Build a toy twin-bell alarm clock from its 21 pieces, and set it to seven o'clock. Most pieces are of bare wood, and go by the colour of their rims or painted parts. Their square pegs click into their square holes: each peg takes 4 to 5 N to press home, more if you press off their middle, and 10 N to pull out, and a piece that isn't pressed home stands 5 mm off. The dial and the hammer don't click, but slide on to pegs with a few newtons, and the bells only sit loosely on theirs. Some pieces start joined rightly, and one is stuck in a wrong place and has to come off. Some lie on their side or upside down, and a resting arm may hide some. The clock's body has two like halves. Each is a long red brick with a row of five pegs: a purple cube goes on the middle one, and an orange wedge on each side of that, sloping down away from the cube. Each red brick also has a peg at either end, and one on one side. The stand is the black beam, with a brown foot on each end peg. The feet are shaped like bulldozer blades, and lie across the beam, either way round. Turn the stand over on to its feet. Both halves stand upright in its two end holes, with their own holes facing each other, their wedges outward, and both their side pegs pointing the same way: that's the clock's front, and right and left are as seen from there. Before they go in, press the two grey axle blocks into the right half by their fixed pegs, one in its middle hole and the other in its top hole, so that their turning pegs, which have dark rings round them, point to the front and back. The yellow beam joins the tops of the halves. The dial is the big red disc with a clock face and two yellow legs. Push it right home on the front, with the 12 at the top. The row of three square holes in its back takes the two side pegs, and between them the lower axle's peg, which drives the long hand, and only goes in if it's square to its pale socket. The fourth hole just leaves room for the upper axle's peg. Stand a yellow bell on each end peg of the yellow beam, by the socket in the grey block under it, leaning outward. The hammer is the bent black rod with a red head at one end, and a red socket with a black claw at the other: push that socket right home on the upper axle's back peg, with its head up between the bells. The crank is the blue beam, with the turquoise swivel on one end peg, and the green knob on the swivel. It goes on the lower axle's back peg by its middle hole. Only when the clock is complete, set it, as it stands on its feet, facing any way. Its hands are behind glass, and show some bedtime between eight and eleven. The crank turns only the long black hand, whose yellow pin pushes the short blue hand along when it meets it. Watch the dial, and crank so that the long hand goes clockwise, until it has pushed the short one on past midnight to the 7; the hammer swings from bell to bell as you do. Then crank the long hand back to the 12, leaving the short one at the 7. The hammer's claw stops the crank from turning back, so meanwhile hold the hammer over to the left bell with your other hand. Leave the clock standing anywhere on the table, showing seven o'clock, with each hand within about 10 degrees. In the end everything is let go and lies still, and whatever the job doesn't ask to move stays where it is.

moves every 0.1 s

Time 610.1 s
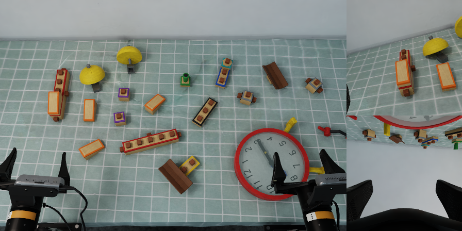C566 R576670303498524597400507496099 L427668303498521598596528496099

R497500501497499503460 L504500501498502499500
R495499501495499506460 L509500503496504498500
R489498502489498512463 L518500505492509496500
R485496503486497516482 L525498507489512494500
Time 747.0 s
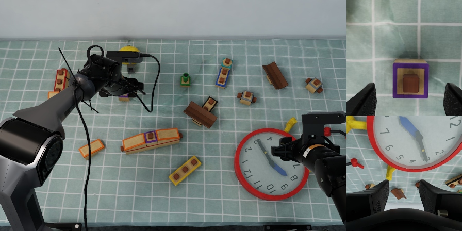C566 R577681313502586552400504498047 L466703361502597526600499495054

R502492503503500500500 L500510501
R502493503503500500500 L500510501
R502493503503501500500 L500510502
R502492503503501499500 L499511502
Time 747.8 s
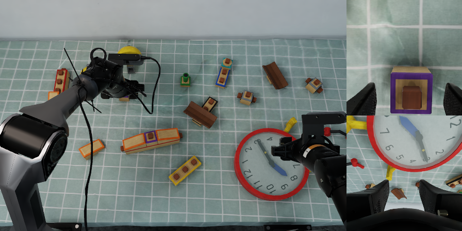C566 R577681313503585552400504499047 L466707362502597526600499495054

R502493503503500500500 L500503500
R502493503503500500500 L500503500
R502493503503500500500 L500503499
R502493502503500500500 L500503499
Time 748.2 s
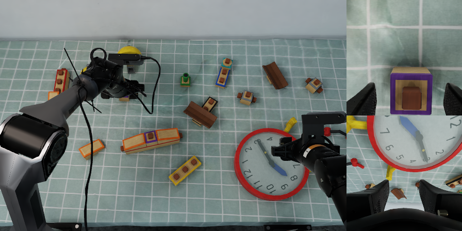C566 R577681313502586552400504498047 L466707362502597526600499495054

R502493502503500500500 L500503499
R502492503503500499500 L500503500
R502492503503500499500 L500502500
R502493503503500500500
R502493503503500499500
R502493503503500499500
R502492503503501500500
R502492503503501500500
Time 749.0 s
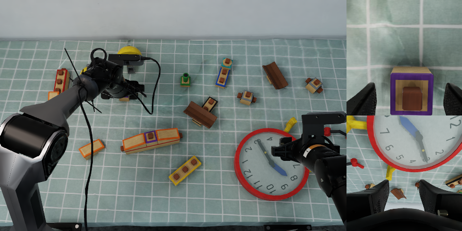C566 R577681313502586552400504498047 L466708362502597525600499495054

R502492503503500500500
R502493503503500499500
R502493503503500499500
R502492503504501500500
R502492503503501500500
R502493503503500500500
R502493503503500499500
R502492503503500499500
R502492503503500500500
R502493503503500500500
R501492503503500500500
R502492503503501500500 L500500499500500500460
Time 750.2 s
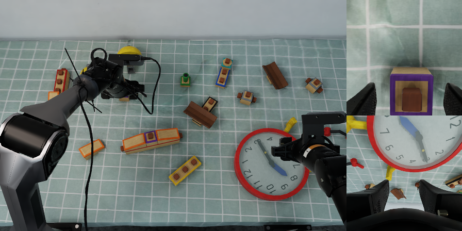C566 R577681313502586552400504498047 L466708362502597525600499495047

R502492503504501499500 L500500499500500500460
R502492503504501500500 L500500499500500500460
R502493503503501500500 L500501499500500500470
R502493503503500499500 L500500499500500500470
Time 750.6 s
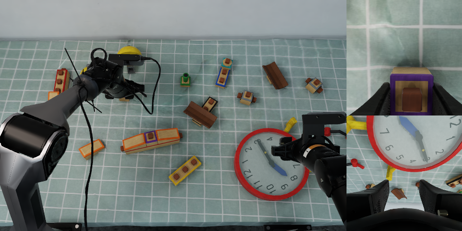C566 R577681313502585552400504499047 L466708362502597525600499495031

R501492503503499499500 L500500500500500500470
R502493502503500499500 L500501499
R502492503503500499500
R502493503503500499500
R502493502503500499500
R503493502503500499500
R503493503503500500500
R503493503503500499500
R502493502503500500500
R501493502503500500500
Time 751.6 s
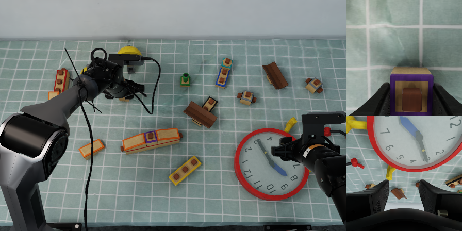C566 R577681313502586552400504498047 L466708362502597525600499495031

R501493503503500500500
R502492503503500500500
R502492503503500500500
R502493503503500499500
R502492503503500499500
R502492503503501500500
R502492503503501500500
R502493503503500499500
R502493503503500499500
R502493503503500499500
R503492503503501500500
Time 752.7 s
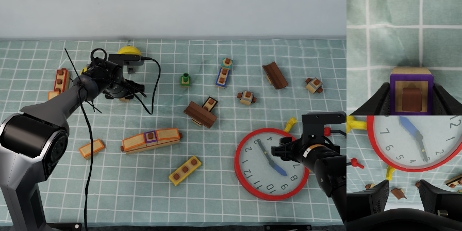C566 R577681313502586552400504498047 L466708362502597526600499495031

R502492503503500500500
R502493503503500499500
R502492503503500499500
R502492503503500500500
R502492503503500500500
R502492503503500500500 L499492500
R502492503504501500500 L499485500
R502492503504501499500 L490473503
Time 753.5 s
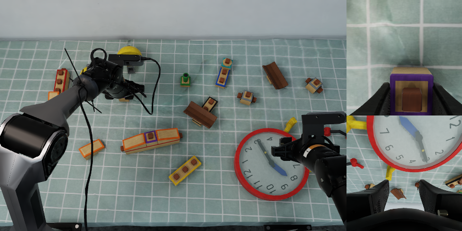C566 R577681313502586552400504498047 L465707361502597525600500494031

R502492503503501500500 L482461507501499500490
R502493503503500499500 L464451514502498500490
R502493503503500499500 L451448517502497499490
R502492503503500499500 L440454514502498499490
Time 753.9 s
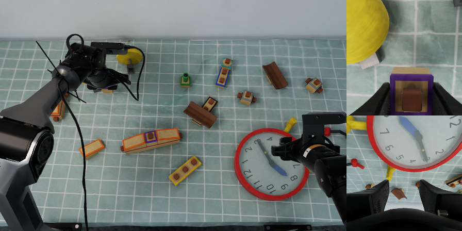C566 R577681313502586552400503499047 L452696364499597523600502496031

R502493503503500499500 L435460510
R502493502503500499500 L433470505502499498490
R502493502503500499500 L431477503502499498490
R503493503503500499500 L439487500503499498490
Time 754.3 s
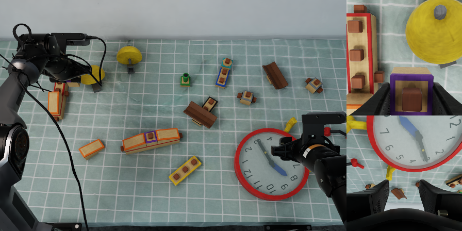C566 R577681313502585552400504499047 L429690365499597523600501498031

R503493503503500499500 L447494498503499498490
R502493502503500499500 L465503497503500498490
R502493502503500500500 L478510498504500498490
R502493503503500500500 L490510500504500498490
